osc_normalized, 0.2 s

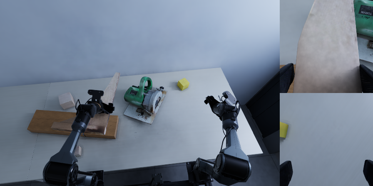R 298 -424 197, 52 -19 -83, -75 -57 -34, 98. L 356 207 225, 55 -16 -82, -23 -97 4, 89. Camera -125 32 1053, 55 -4 -83, -9 -100 -2

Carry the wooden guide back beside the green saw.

[0.000, 0.000, 0.000, 0.000, 0.000, 0.000, -1.00, -0.030, -0.150, 0.060, 0.013, 0.005, -0.021, 0.03]
